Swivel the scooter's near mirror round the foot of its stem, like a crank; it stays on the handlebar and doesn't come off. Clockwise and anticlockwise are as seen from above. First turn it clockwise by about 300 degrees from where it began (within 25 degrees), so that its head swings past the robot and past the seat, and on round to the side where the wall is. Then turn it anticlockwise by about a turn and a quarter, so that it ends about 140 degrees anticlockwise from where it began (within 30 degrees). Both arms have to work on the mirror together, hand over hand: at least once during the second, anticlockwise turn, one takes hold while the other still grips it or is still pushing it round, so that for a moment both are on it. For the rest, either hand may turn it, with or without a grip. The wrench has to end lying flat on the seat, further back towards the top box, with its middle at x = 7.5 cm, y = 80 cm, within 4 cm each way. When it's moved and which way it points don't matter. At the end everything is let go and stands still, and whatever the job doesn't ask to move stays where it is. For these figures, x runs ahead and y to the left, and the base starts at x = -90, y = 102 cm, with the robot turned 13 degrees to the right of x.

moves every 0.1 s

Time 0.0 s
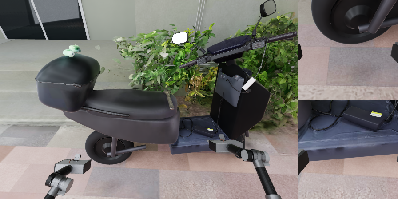C536 R602688398501565576600497501082e608655252 L395706376499569572600503498082e390658233 E500536

R496483488 L503477500498497500474
R497468476499499501500 L508453500496494501474
R496462473 L510443502497493500493
R497463473500500501500 L511444502497493500500
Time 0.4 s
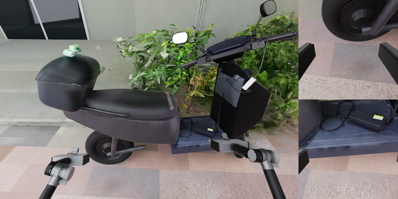C536 R598674388498565576600499503082e609656247 L396688374491574566600504508058e396658239 E500536

R496463473 L511443502497494500500
R497463474500499501500 L512443502496494500500
R496462474 L511443503496493500500
R497462474500500501500 L511442504497494500500e509488547
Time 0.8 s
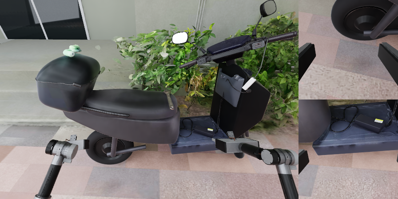C536 R595656376495564576600501505082e610656244 L400665373484579559598505519057e405655256 E500536

R496462474 L510443503497494501500e503485550
R496462474500499501500 L509442503497494501500
R496461475 L510442503497494500500
R497461475501500501500 L511442504497494501500
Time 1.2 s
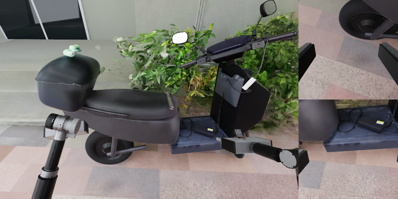C536 R591639363493564576600503507082e613654246 L402641373477583551595509530057e409646276 E500536

R495461482499497502500 L510442503497493501500e502462548
R500480490498498501500 L507465503499497500500e489469520
R510493496501502497500e583449487 L502487504
R506500495501503498500e558456480 L501498500
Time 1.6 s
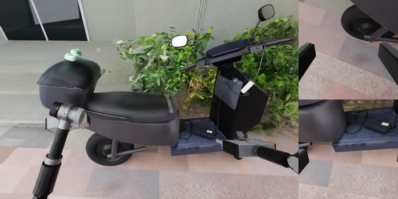C536 R592638360490564576599506508082e637648246 L408636375475583549594509534057e412642285 E500536

R508486491496498499500 L505475499498497501500
R502485492497498501500 L505475499498497501500e494470509
R506491499503502498500 L504488503e485479497
R503499494501503498500e474489469 L500498499
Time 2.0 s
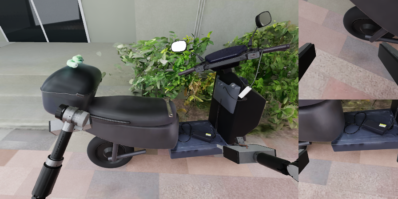C535 R592646357489564576599505510082e642650240 L408642373472584547592510538057e410644282 E500536

R501485491497498502500e484483484 L504474499497497500500
R499486491498498503500 L505475499497497500500
R506492497502503498500 L504488503e491479495
R503499494501504497500e466489472 L502499499e486485489
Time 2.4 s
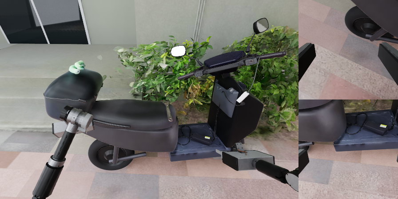C535 R594649355491563577600505507082e634650231 L412644380472585545592510538057e409643289 E500536

R500486491498498502500e470486480 L503474499498498501500
R499488490498498503500 L505474499498498501500
R505491494501504497500 L504488503
R500486489499498502500e474480477 L505475499497497500500
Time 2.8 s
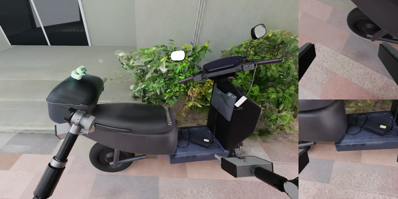C536 R587654349486563576599508512082e620654219 L406647373469586540590513542057e405644283 E500536

R499485490500499502500e461480476 L505475498497497500500e498469508
R505493493500505497500 L504488503e489478496
R500498493498504498500 L501498500
R499487491500497503500e480479483 L504474499498498501500
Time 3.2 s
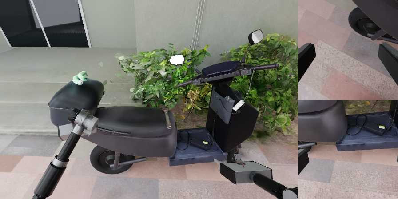C536 R586660343487562577599507511082e607657208 L407652370468587538589514544057e403646281 E500536

R500486491500498502500e463477481 L504475499498498501500
R505494492498505498500 L504488503
R501498496498503498500 L502499499
R502501498 L502499500e494495500
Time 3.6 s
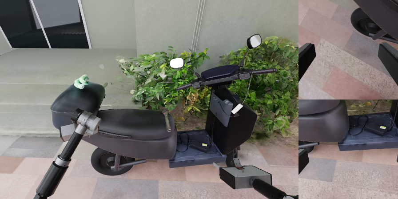C535 R592662344488563577599507510082e605655207 L415653373467587537588514546057e411644284 E500536

R504502500 L502499500e495498502
R504502500 L501498500
R504502500 L502501500
R504503500
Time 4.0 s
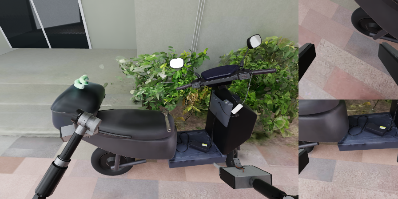C535 R592662344488563577599507510082e605655207 L414653373467587537588514546057e410644284 E500536

R502502500
hold
B504498496
B508495493
B513492491
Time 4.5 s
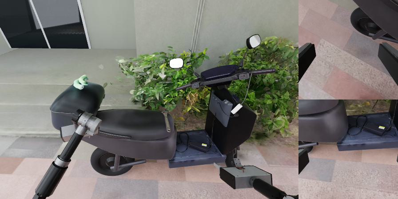C536 R593662347489563577599506509082e605655209 L415653377467587537588514545057e410644287 E500536

B515490490
B517489489
B517489489
B517489489
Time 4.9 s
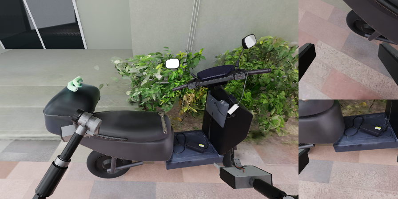C536 R592664345488563577599506510082e605657208 L414655374467587537588514546057e409646284 E500536

B517490489
B517490489
B516490489
B516489489
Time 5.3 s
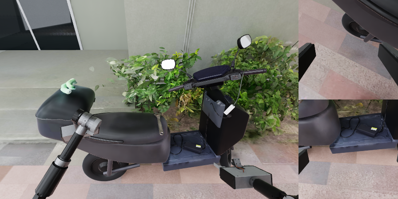C535 R590660350488563577599506510082e603653212 L412651378467587537588514546057e407641288 E500536

B516489489
B517489489
B517489489
B517489489
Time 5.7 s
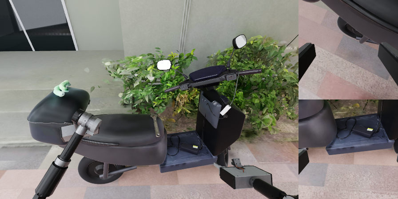C536 R586663343489563577599506509082e598655205 L409653372467587537588514545057e403644283 E500536

B517489489
B517489489
B517490489
B517490489
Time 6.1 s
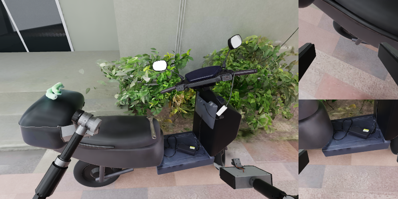C536 R586664345489563577599506509082e599657208 L408654374467587537588514545057e403645285 E500536

B517490489
B516489489
B516489489
B516489489
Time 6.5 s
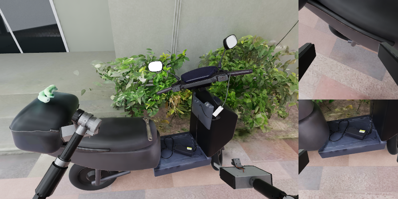C536 R589663344489563577599506509082e600655207 L411653375467587537588514545057e405644285 E500536

B517489489
B517489489
B517489489
B517490489
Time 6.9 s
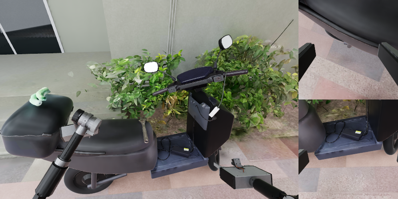C536 R590661345489563577599506509082e601654207 L412652375467587537588514545057e406643286 E500536

B517490489
B517490489
B517489489
B517489489
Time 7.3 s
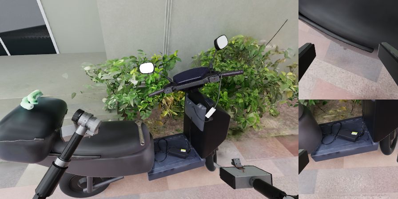C536 R591662346488563577599506510082e605655209 L413653374467587536588514546057e409644284 E500536

B517489489
B517489489
B517489489
B517490488
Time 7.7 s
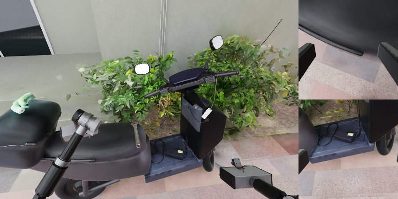C536 R591662344489563577599506510082e604654207 L413652373467587537588514546057e408643284 E500536

B517490489
B516490489
B516489489
B516489489
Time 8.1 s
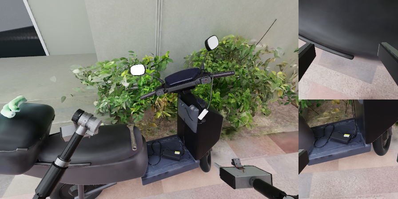C536 R591661347489563577599506510082e604654209 L414652376467587537588514545057e409643286 E500536

B517489489
B517489489
B517490488
B517490488
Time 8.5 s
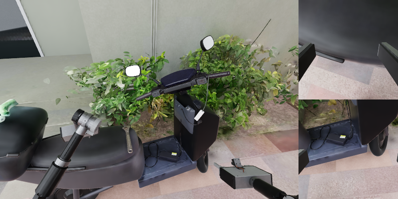C536 R593663346487563576599506511082e608656209 L414654372466587536587514547057e411645282 E500536

B517490489
B517490489
B517489489
B517489489
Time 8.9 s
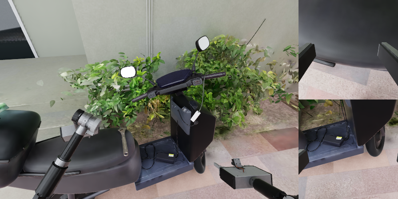C535 R589660344491563577600506507082e598653206 L412651377468587538589514543057e404642288 E500536

B517489489
B517489489
B517490489
B517490489
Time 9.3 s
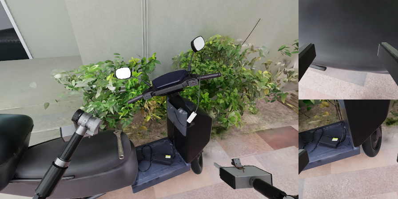C535 R588659343490563577599506508082e599651206 L410649375468587537589514544057e404640285 E500536

B517490489
B517490489
B517489489
B517489489
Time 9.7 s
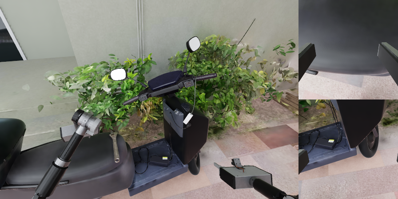C536 R587663341490563577599506508082e598656203 L410654372467587537588514544057e404644283 E500536

B517489489
B517489489
B517490489
B517490489
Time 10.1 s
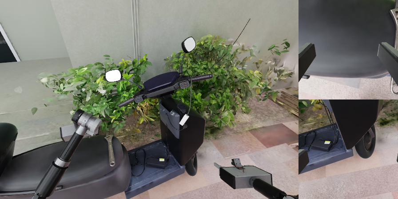C535 R589662345490563577599506508082e600654207 L411652376468587537589514544057e405643287 E500536

B517490489
B517490489
B517490489
B516489489
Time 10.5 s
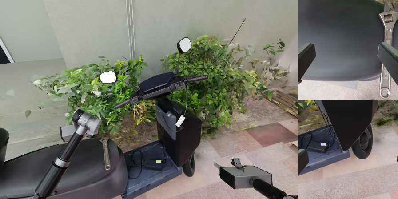C536 R588663340489563577599506509082e599656202 L410653371467587537588514545057e404644281 E500536

B516489489
B517489489
B517490489
B517490489
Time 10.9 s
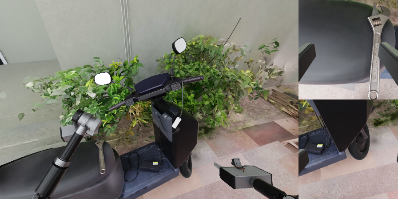C536 R592663341489563577599506509082e603656204 L414654371467587537588514545057e408644282 E500536

B517490489
B517490489
B517490489
B517490489
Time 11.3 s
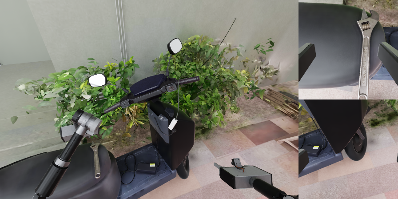C536 R590664343490563577599506508082e601657205 L413654374468587537589514544057e407645284 E500536

B517489489
B513492492
B508495495
B504497497
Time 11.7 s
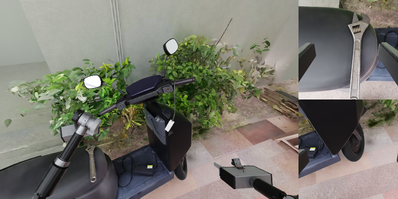C536 R589664344489563577599506510082e601656207 L411654373467587537588514545057e406645284 E500536

hold
hold
hold
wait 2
L500504503499500500500e500499501
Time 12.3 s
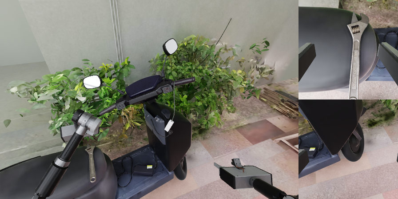C536 R588664344489563577599506510082e601656207 L411655373467587536588514545057e406645284 E500536

L500517509496501500500e499497504
L500534515491502500500e498495508
L498548517488502499500e497492511
L496557514486502497500e496491511
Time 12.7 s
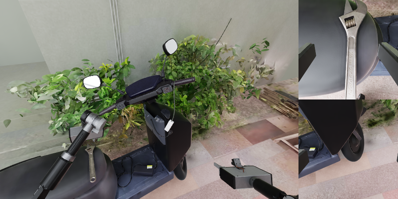C536 R588664344489563577599506510082e601656207 L412672379470592524590519540057e405643287 E500536

L494562509485501496500e496491512
L493560503486499496500e496490512
L493552497487499495500e496491511
L494540495490499495500e497493509
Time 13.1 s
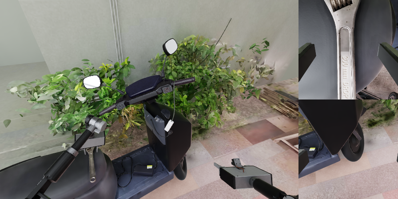C536 R588664344489563577599506510082e601656207 L410697380477597505591519536057e403640291 E500536

L496523497494498497500e499495505
L498508499e500497503
hold
hold
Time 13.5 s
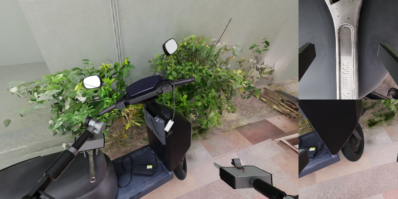C536 R588664344489563577599506510082e601656207 L409701379479598501591519536057e403639293 E500536

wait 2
L500501501
L499502501
L499502501
L499502501
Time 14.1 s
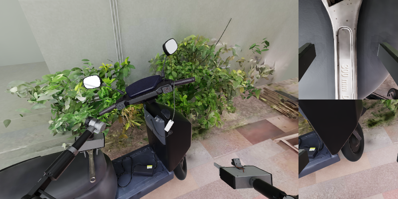C536 R588664344489563577599506510082e601656207 L409702380479598501591519536057e403638293 E500536

L499502500
L500503499
L499503499
L499503500
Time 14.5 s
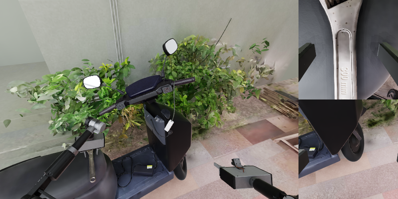C536 R588664344489563577599506510082e601656207 L408703380479598502591519536057e403638293 E500536

L499503500
L500502499e494500500
L500503499e493500500
L498503500
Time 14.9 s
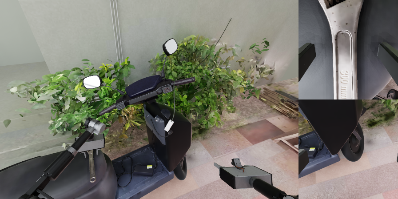C536 R588664344489563577599506510082e601656207 L408704380479598502591518537057e401638293 E500536

hold
L500502500
L500503499
L499502499
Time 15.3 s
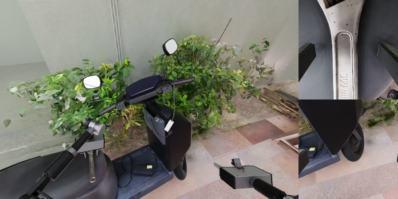C536 R588664344489563577599506510082e601656207 L408705380479598502591519537057e401638293 E500536

L499503500
L499503500
L499502499
L499503499
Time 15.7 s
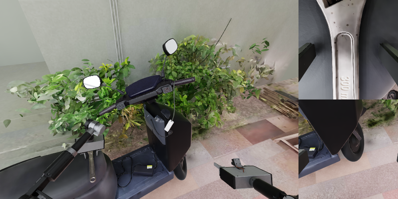C536 R588664344489563577599506510082e601656207 L407706380479598502591519537057e401639293 E500536

L499503499
L500500500
hold
L500500499
L500499499
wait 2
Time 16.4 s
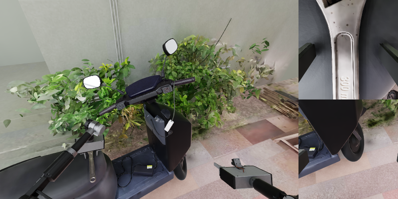C536 R588664344489563577599506510082e601656207 L407706380479598502591518537057e401639293 E500536

L500500499500500500460
L500499500500500500460
L499499500500500500470
L500500500500500500477
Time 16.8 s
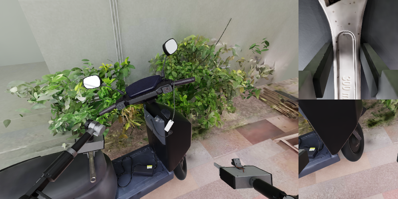C536 R588664344489563577599506510082e601656207 L407706380479598502591519537023e401639293 E500536

L501500500500500500478
L500499500500500500478
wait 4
L500494500
L500488500
L496481499
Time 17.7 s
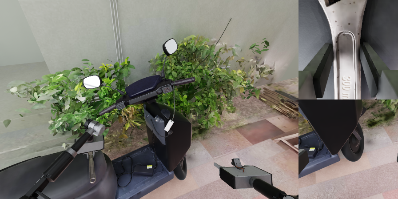C536 R588664344489563577599506510082e601656207 L407704378479598500591519536023e400639292 E500536

L492475498
L486477497
L481480495
L487489496
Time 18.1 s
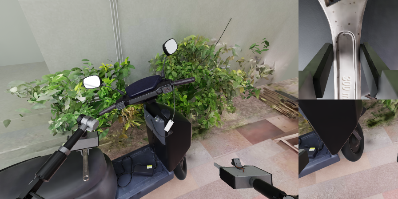C536 R588664344489563577599506510082e601656207 L402696376479598500591519536023e397639291 E500536

L497497500
hold
hold
hold
L470506490499500498490e483506488
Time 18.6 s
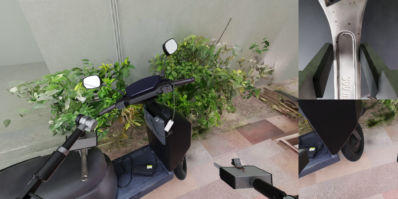C536 R589664344489563577599506509082e601656207 L399695376480598501592518536023e394640290 E500536

L413513469498500495490e452515466
L400509463499498496490e447514461
L447503480e474506480
L490500497
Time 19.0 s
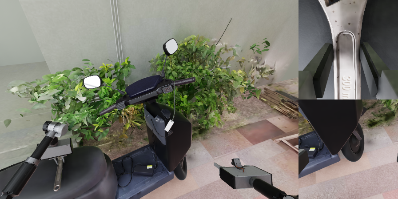C536 R588664344489563577599506510082e601656207 L370698365484599499591515537023e380644279 E500536

L501500500
hold
hold
L500501500
L500502501
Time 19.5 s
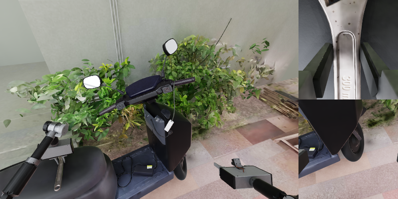C536 R586663344489563577599506509082e598656206 L368698366484599499592515537023e377643280 E500536

L500503501
L500503501
L501503500
L500502500
